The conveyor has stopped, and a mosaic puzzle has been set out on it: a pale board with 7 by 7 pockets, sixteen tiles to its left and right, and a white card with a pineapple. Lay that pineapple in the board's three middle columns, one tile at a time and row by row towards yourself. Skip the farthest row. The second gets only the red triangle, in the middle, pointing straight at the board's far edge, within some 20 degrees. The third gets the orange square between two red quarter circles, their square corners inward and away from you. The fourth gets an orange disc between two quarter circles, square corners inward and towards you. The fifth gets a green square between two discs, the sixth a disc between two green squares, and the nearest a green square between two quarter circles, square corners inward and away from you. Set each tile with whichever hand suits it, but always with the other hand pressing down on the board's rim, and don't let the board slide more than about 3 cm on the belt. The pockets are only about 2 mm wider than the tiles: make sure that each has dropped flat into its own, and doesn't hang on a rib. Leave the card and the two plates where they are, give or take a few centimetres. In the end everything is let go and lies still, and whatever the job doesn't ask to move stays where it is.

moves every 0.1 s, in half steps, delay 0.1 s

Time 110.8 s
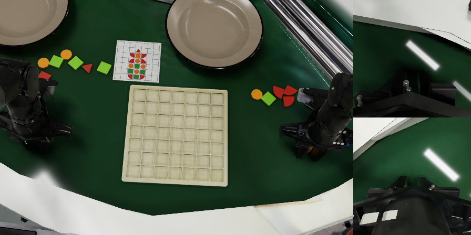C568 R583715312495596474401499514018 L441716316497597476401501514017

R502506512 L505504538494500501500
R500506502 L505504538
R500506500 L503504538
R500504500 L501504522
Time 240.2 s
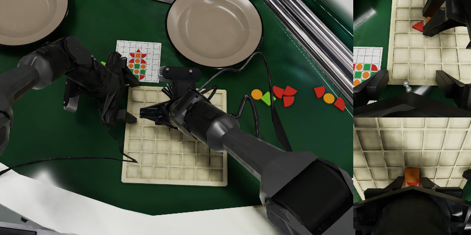C568 R513714333494595531400494501024 L491714342551586501498503400076

R511510489496502497490 L491526477489502506500
R511508489496500497490 L491526477489502506500
R511508490496500497490 L491528477489502506500
R509508491496500497490 L491526477489502506500
R509508491496502497490 L491526477489502506500
R509508491496502497490 L491526477489502506500
R511508490496502497490 L491528477489502506500
R514510498496502497490 L491526477489502506500
R517510506496504497490 L491526477489502506500
R520510512496506499490 L491526477489502506500
R523510519496508499490 L491526477489502506500
R522512515496506497490 L491528477489502506500
R519512510496504497490 L491528477489502506500
R519516491493502495490 L491526477489502506500
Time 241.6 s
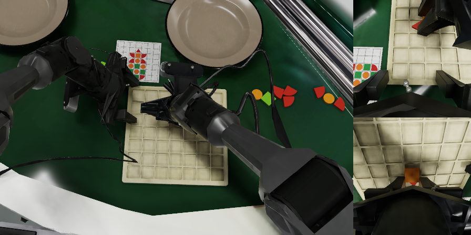C568 R514714336494595532400493503024 L491714342551586501498503400076

R517520478493500493490 L491526477489502506500
R517518480493500493490 L491526477489502506500
R516516482493500495490 L491526477489502506500
R517518476491500493490 L491526477489502506500
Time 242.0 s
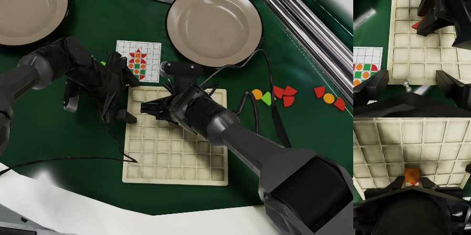C568 R513714336494595532400493503024 L491714342551586501498503400076

R518522471491500493490 L491526477489502506500
R512522466491496493490 L491526477489502506500
R505522463491496491490 L491526477489502506500
R506520467491496493490 L491526477489502506500
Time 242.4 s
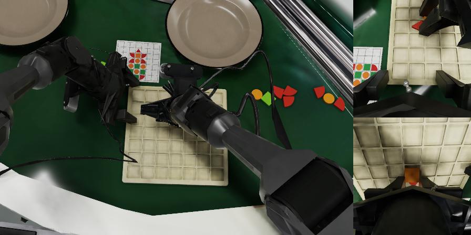C568 R513714335494595532400493502024 L491714342551586501498503400076

R508516473491498493490 L491526477489502506500
R511520474491500493490 L491526477489502506500
R513522474491500493490 L491526477489502506500
R520520481491502493490 L491526477489502506500
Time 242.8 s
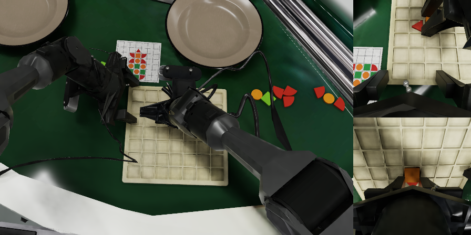C568 R513714334494595532400494501024 L491714342551586501498503400076

R525520489491504495490 L491526477489502506500
R525520489491504495490 L491526477489502506500
R511512489494502497490 L491528477489502506500
R497506494496500499490 L491526477489502506500
R499506494 L491526477489502506500
R501506492 L491526477489502506500
R501506492 L491528477489502506500
R501506494 L491526477489502506500
R501506492 L491526477489502506500
R501506492 L491526477489502506500
R501506494 L491526477489502506500
R501506494 L491528477489502506500
R501506494 L491526477489502506500
R501506494 L491526477489502506500
R501506494 L491526477489502506500
R501506494 L491526477489502506500
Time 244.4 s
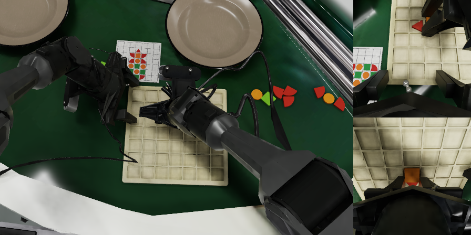C568 R513714334495595531400494501024 L491714342551586501498503400076

R501506494 L491526477489502506500
R501506496 L491526477489502506500
R501506496 L491526477489502506500
R501504496498500498514 L491528477489502506500
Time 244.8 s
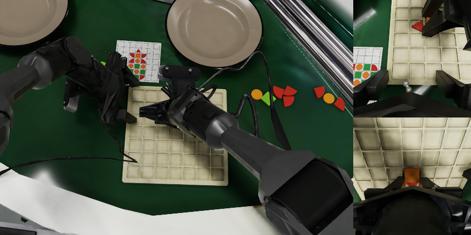C568 R513714334495595531400494501024 L491714342551586501498503400076

R501504496500500498509 L491526477489502506500
R500490498502500502500 L491526477489502506500
R499470504507500505500 L491528477489502506500
R495462505507500507500 L491526477489502506500
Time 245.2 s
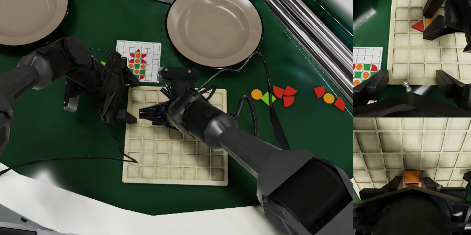C568 R513714333495595530400494501033 L491714342551586501498503400076

R488458504509498507500 L491526477489502506500
R488470504507498505500 L491526477489502506500
R488480504504498503500 L491526477489502506500
R492490503504498501478 L491526477489502506500
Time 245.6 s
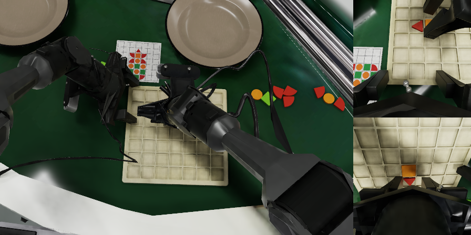C568 R512711333493594532400492501033 L491714342551586501498503400076

R495496505502498502478 L491526477489502506500
R497510504500500500479 L491526477489502506500
R497522506498500498488 L491526477489502506500
R502528502496500497500 L491526477489502506500
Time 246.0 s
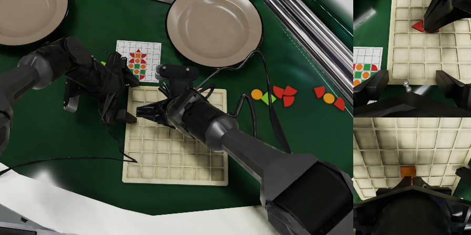C568 R511712333493595531400493500001 L491714342551586501498503400076

R506528497496500497500 L491526477489502506500
R518520498496502497500 L491526477489502506500
R530522498495506495500 L491526477489502506500
R534518499496506497500 L491526477489502506500
R536516499496508497500 L491526477489502506500
R536520497495506495500 L491526477489502506500
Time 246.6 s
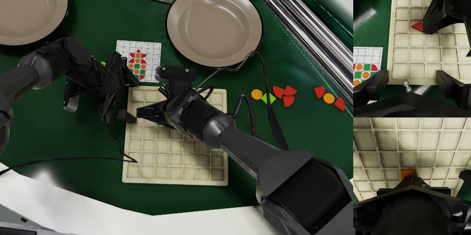C568 R512714333494595530400494501000 L491714342551586501498503400076

R534522496493506495500 L491528477489502506500
R517522480493500493500 L491526477489502506500
R503524463493494493500 L491526477489502506500
R503522459493494493500 L491526477489502506500
R507520459493494493500 L491526477489502506500
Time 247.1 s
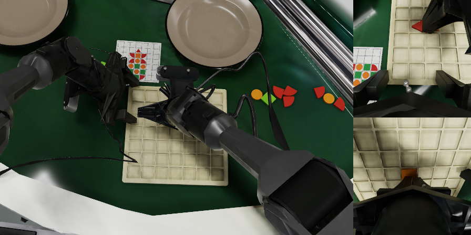C568 R512714333494595531400493500000 L491714342551586501498503400076

R509522464493496493500 L491526477489502506500
R510524468491498493500 L491526477489502506500
R511522474493498495500 L491526477489502506500
R509518479493500495500 L491526477489502506500
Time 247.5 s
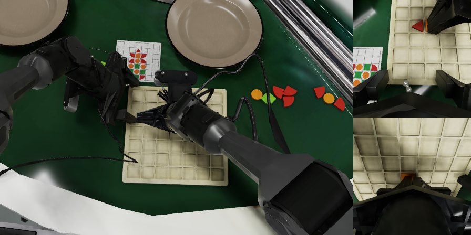C568 R512714331494595530400494498000 L491714342551586501498503400076

R510498483498500498500 L491526477489502506500
R511480489502502502500 L491528477489502506500
R511468489503502504500 L491526477489502506500
R507454493507502505500 L491526477489502506500
R504454497507502507500 L491526477489502506500
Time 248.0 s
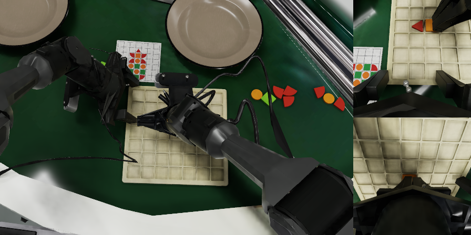C568 R512712329493595531400494498000 L491714342551586501498503400076

R506460499507502505500 L491526477489502506500
R506476499 L491526477489502506500
R506486499 L491526477489502506500
R506492499 L491526477489502506500
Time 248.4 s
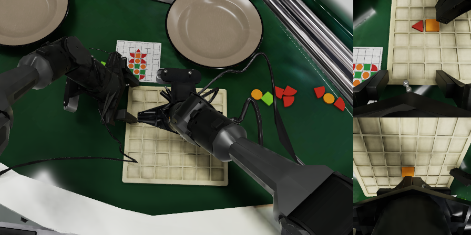C568 R512707329491594533400492498000 L491714342551586501498503400076

R506494499 L491526477489502506500
R504494499 L491526477489502506500
R504494499 L491526477489502506500
R504494499 L491526477489502506500
R504494499 L491526477489502506500
R504494499 L491526477489502506500
R504494499 L491526477489502506500
R502496502 L491526477489502506500
L491526477489502506500
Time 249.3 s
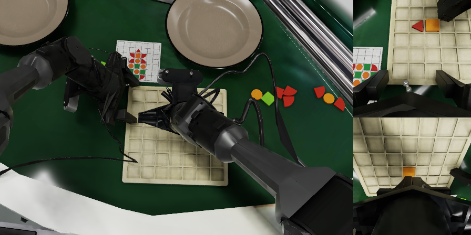C568 R512706329491594533400491498000 L491714342551586501498503400076

L491528477489502506500
L491526477489502506500
L491526477489502506500
L491528477489502506500
R530496512498506498514 L494518485492500503500
R557494521494512497508 L497508494496500501500
R572494527491516495500 L500502498500500500500
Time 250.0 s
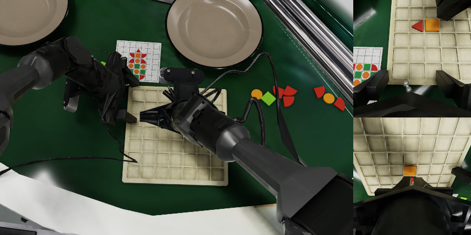C568 R514706330492594533400492500007 L491714342551586501498503400076

R580496526489518495500 L500492498502500500500
R580494526487520496500 L499482496504500499500
R574492526490518497500 L499476496506500499500
R574492526490518499510 L500468498508500497500
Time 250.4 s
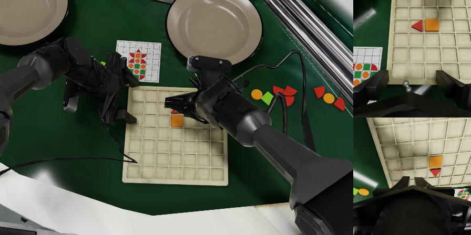C568 R528705334498596529401495511008 L490714342551586501498503400076

R576494528488518500510 L500462502510500497500
R574496526488518500506 L503458506512502496500
R576500526486518500507 L501458478509500495500
R578506524486518500506 L499462448509500495500
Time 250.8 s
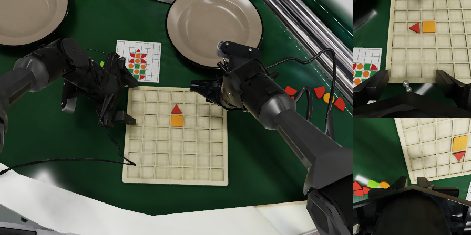C568 R540703339502597525403496523018 L490712340551586503498504400076

R574508522486518502500 L499466434509500495500
R576510522484518502506 L503470431509500495500
R576510524484518504506 L503476429509500495500
R574510522484516504500 L503480433509502495500
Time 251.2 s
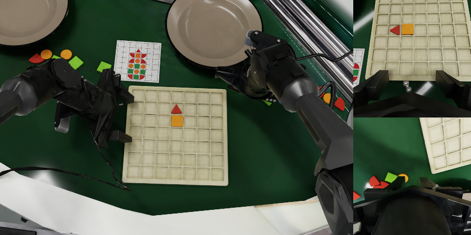C568 R553704344504598519406497534026 L489708328552585504498505400076

R573512521487516506507 L503490431507502495500
R573512521487516506507 L503496431508504497500
R569512519487516508500 L501500435506504497500
R546508510489510506500 L503498459506504497500
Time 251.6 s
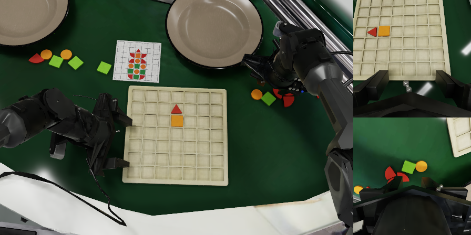C568 R566705349503599513410497543033 L488708314553584504497507400076

R535506507491508507506 L504498485504502499500
R529506506493506507506 L506500501
R529506506493506507500 L505502505502500500500
R527506505493504505500 L505504505
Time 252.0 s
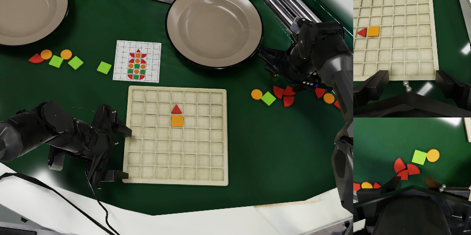C568 R573706351502599511413496548038 L488709310554584505496508400076

R521504503493504505500 L504506503500500502500
R514502502495504507500 L503506504
R512502500495502507500 L503508504498500502500
R512502500495502507500 L503508504
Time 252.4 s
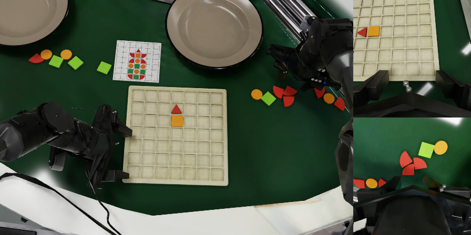C568 R578706352501600509414496551039 L488709310554584505497508400076

R510502501495502505500 L503508504
R508502499495502505500 L503506506
R504500497495502505500 L503504506
R499500496495500505500 L505502505
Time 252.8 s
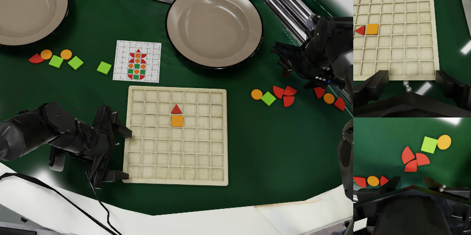C568 R580707354501600509415496552039 L488710310553585504497507400076

R495498495497500504500 L505500505
R495498495497500504500 L504500503
R495498495497500504500 L504500503
R495500493495500505500 L505500505
R495498493495500505500 L505500505
R495498495497500504500 L505500505
R495498495 L504500503
R495500495497500504500 L504500503
R495500495497500504500 L503500506
R495500493495500505500 L503500506
R495498493495500505500 L503500506
R495498493497500504500 L503500506
R495498495 L503498506
R495500495 L503498506
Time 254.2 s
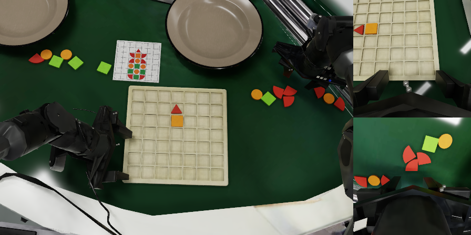C568 R580707354501600509415496552039 L488711310553585504497506400076

R495500493495500505500 L503498506
R495512493492500503500 L505504507498502500500
R495526493490500503500 L507512509496502503500
R495536493490500501500 L509516509
R495540493490500501500 L509516507496500503500
R495534495492500501500 L504516501494500503500
